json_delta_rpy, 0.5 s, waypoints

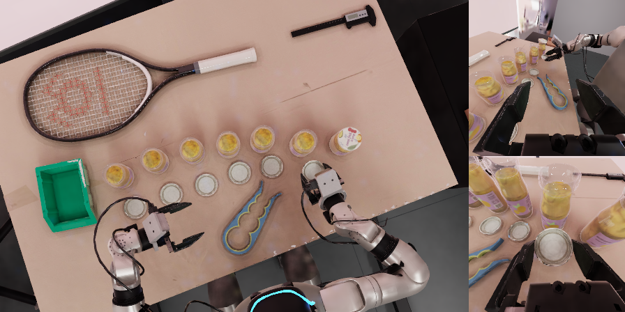R 276 -205 70, 81 9 -58, 11 -99 0, 59. L 257 114 210, 5 -98 -21, -97 -10 22, 70. Camera 250 20 1392, 10 -3 -99, -32 -95 0

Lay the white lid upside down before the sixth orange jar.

{"right": {"position": {"x": -10.9, "y": -7.4, "z": -60.3}, "rotation": {"roll": 0.1, "pitch": 7.0, "yaw": -2.8}, "grip": 0.97}, "left": {"position": {"x": -2.1, "y": 23.3, "z": 0.8}, "rotation": {"roll": 6.6, "pitch": -11.7, "yaw": 2.8}, "grip": 0.87}}
